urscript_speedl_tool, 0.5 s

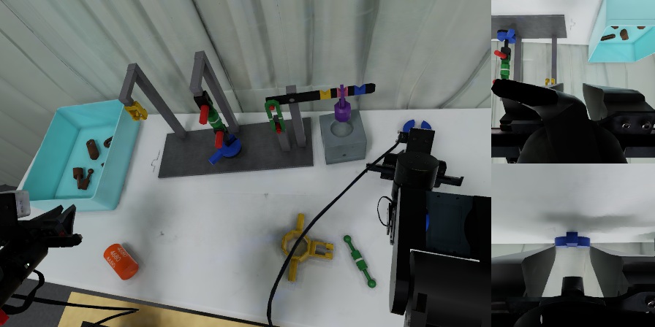R 199 679 369, 31 50 81, -94 1 35, 38. L -473 462 227, 5 47 88, -100 -1 6, 27. Camera 705, -22 84 50, 97 26 0

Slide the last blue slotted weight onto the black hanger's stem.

speedl(in_tool([0.000, 0.003, 0.032, 0.00, 0.00, 0.00]), a=5) # right
rq_move(137) # right
speedl(in_tool([-0.001, 0.000, 0.000, 0.00, 0.00, 0.00]), a=5) # left
rq_move(173) # left
